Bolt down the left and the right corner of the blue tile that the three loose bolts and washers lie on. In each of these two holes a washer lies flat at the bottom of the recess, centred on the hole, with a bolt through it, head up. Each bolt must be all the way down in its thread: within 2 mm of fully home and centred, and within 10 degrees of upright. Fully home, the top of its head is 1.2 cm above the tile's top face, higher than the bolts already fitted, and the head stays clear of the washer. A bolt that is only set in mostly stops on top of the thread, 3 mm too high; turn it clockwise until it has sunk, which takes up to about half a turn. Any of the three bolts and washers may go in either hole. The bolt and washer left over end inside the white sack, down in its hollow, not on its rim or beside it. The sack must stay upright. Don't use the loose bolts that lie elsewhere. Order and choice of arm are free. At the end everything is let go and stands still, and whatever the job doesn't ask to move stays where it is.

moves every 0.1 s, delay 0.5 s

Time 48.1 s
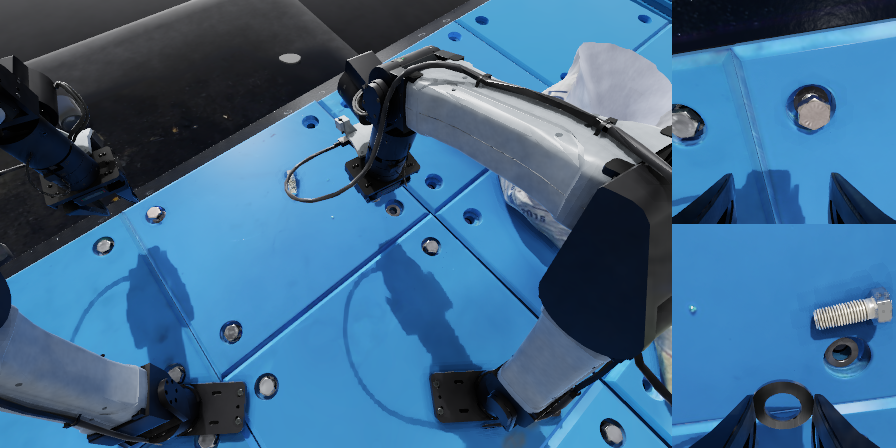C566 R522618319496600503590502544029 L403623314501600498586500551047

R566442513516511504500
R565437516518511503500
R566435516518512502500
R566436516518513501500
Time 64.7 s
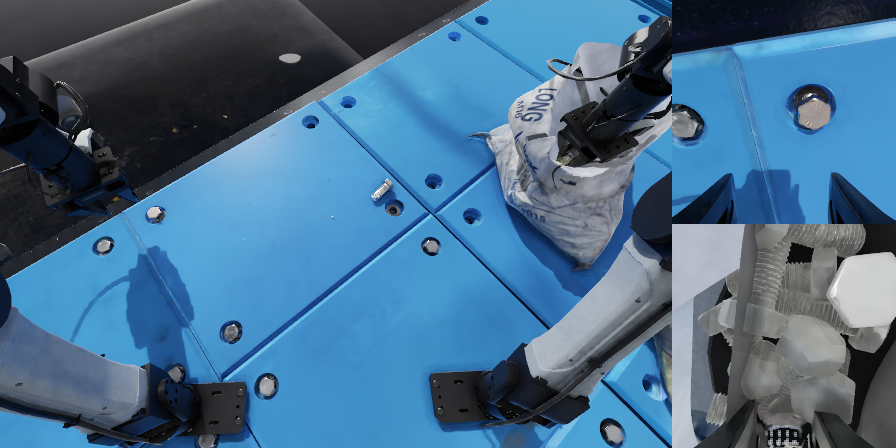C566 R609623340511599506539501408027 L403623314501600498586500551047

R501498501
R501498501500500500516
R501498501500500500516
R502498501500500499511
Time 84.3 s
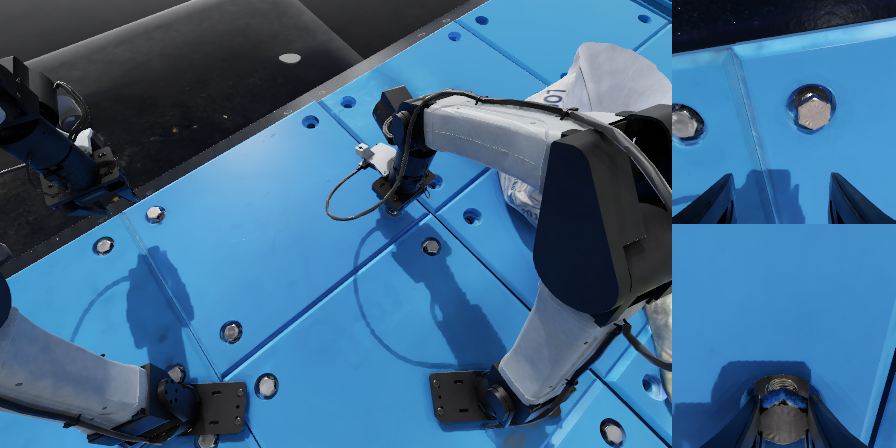C566 R529641320500600497587502549024 L403623314501600498586500551047

R500500501500497500524
R500500500500498500513
hold
hold
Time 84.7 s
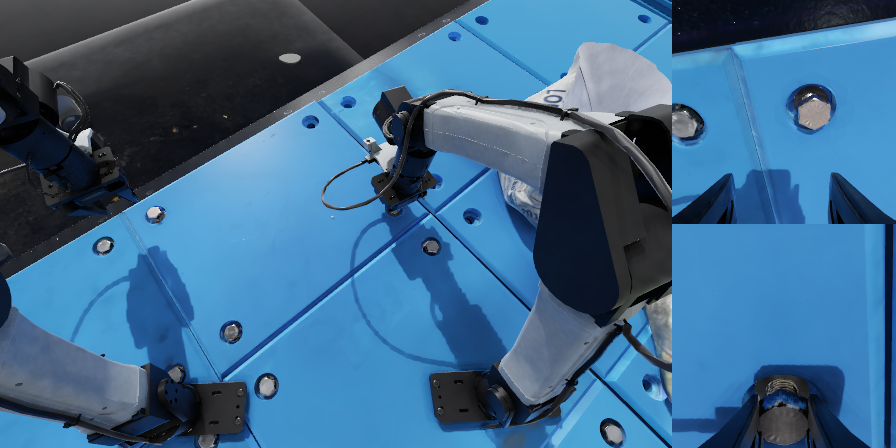C566 R529641321500600497589501545024 L403623314501600498586500551047

hold
R501489499
R502478499
R507459494
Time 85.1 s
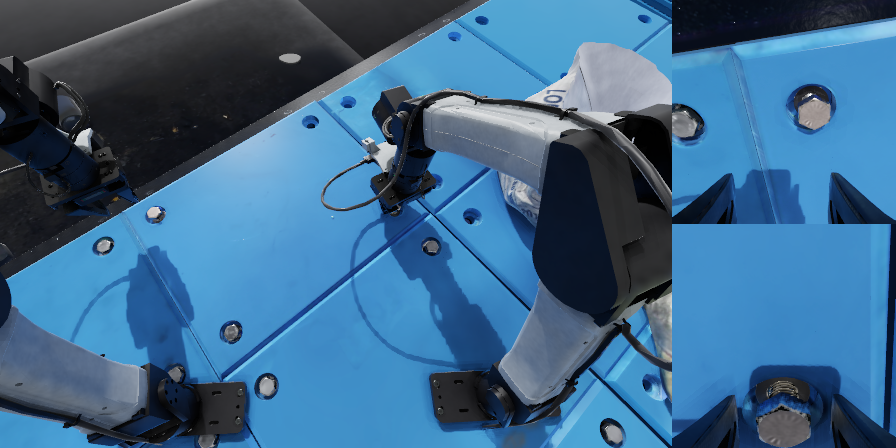C566 R529641321500600497588502548047 L403623314501600498586500551047

R513443490
R515444489504500503500
R514451495507501504500
R510469498506501503500
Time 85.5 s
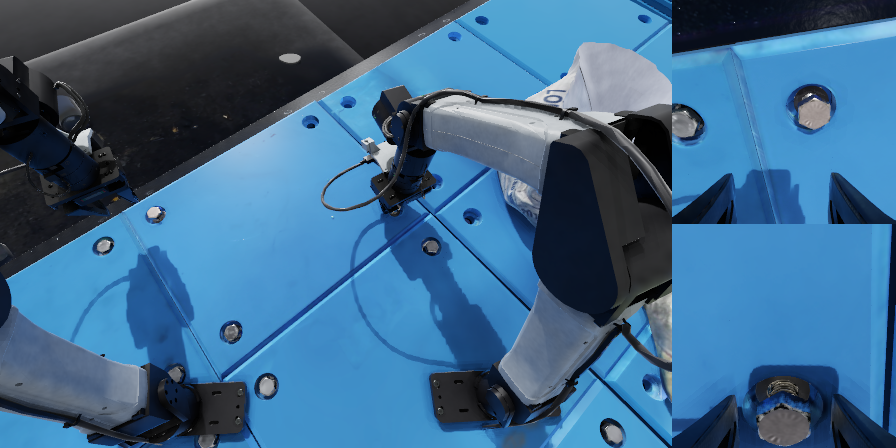C566 R529639320501600495588502548047 L403623314501600498586500551047

R505483497503501502500
R503488498
R503489498
R503489498
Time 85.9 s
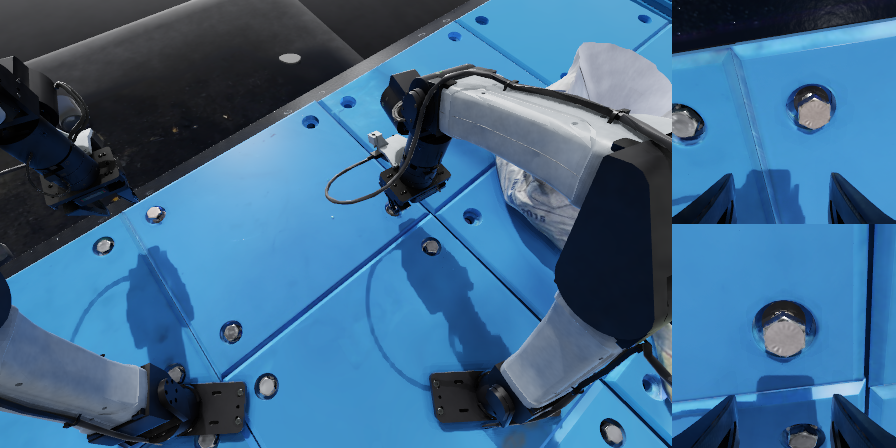C566 R533627316501600494587502549047 L403623314501600498586500551047

R503489498
R502489498
R501492498
R500497498
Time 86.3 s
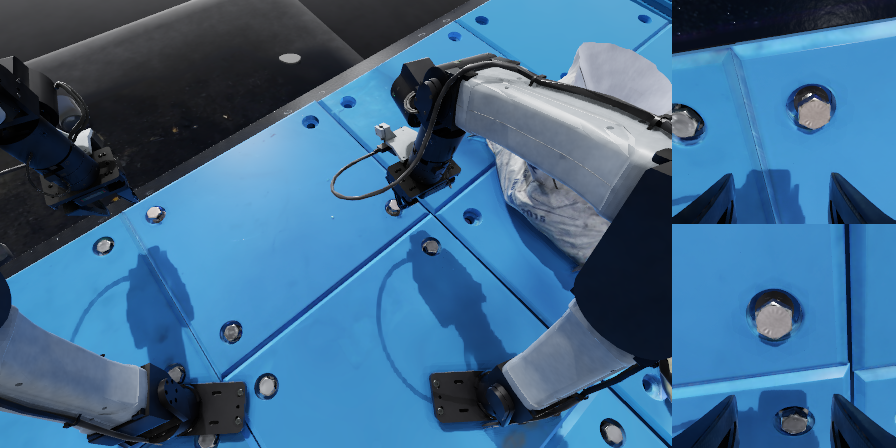C566 R534625316501600495587502549047 L403623314501600498586500551047

hold
R501502498
R501502498
R501502498
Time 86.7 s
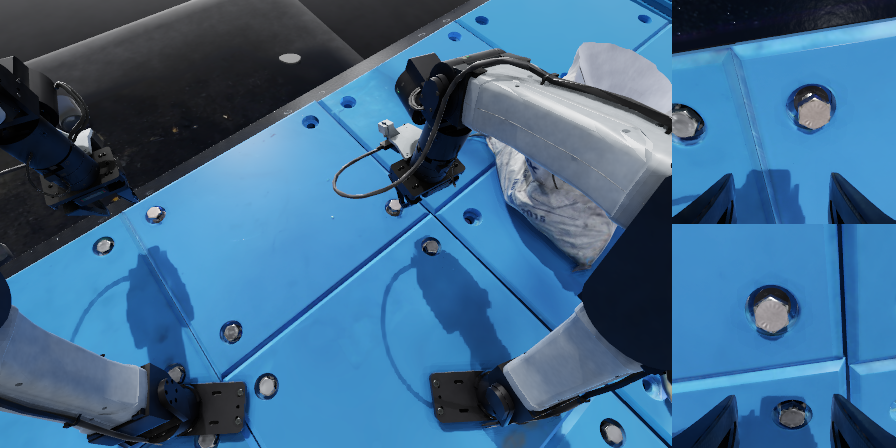C566 R534622316500600497587502549047 L403623314501600498586500551047

R500502498
R500502498
R500502499
R500502499
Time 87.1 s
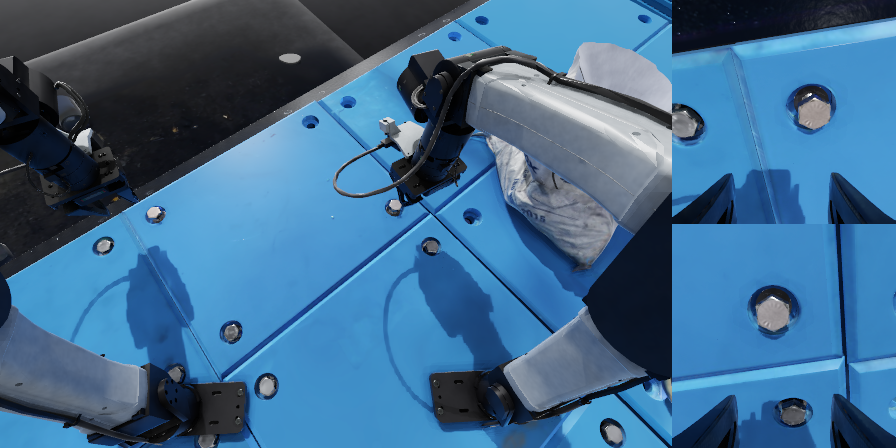C566 R534622316499600497587502549047 L403623314501600498586500551047

R500502499
R500502499
R500502499
R500502499
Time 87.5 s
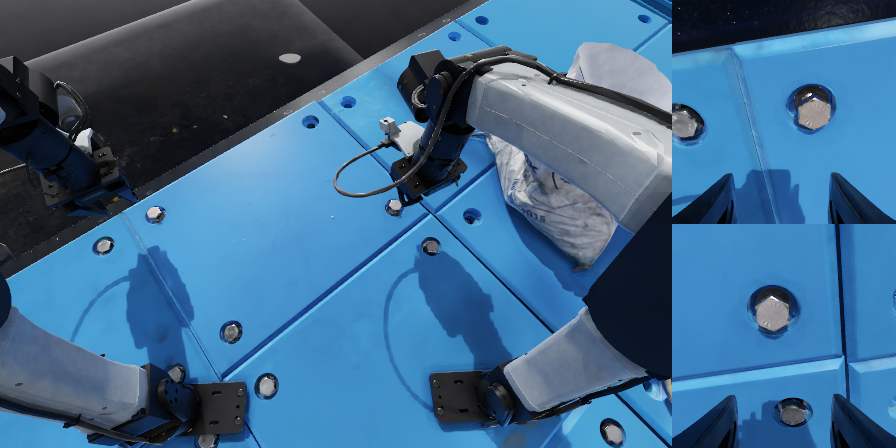C566 R534622316499600497587502549047 L403623314501600498586500551047

R500502499
hold
hold
hold
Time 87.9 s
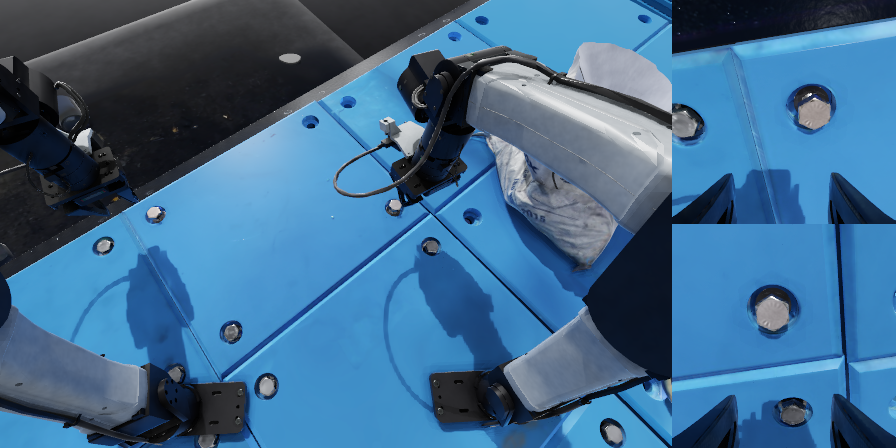C566 R534622316499600497587502549047 L403623314501600498586500551047

hold
hold
hold
hold
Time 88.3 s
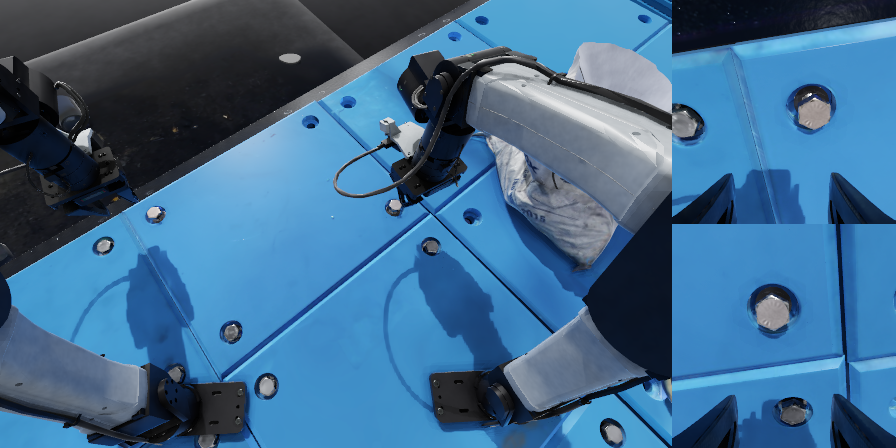C566 R534622316499600497587502549047 L403623314501600498586500551047

done
